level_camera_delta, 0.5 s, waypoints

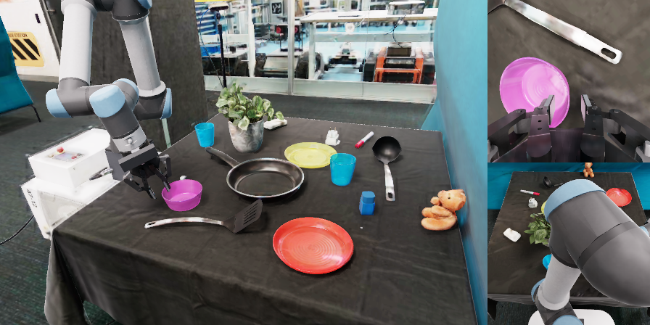R -270 483 773, 23 97 10, -88 25 -40, 34. Camera 552, -3 47 88, 100 7 0

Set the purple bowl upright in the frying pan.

R507528504500500500496
